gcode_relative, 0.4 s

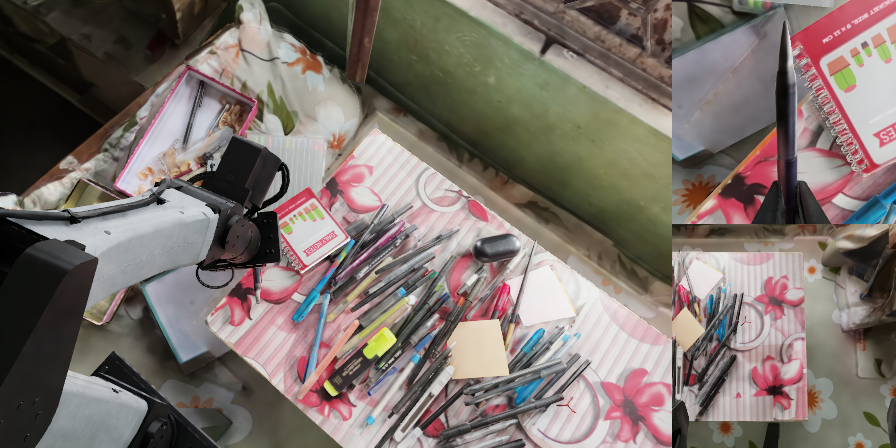R 274 -276 418, 45 0 -89, 0 -100 0, 98. L 253 301 78, 17 7 -98, 69 -72 6, 8. Camera 161 77 774, 26 21 -94, 62 -78 0

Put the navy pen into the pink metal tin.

T2 G91 G1 X-30.8 Y44.2 Z-11.9 A2.1 B5.3 C-5.7 S4.8
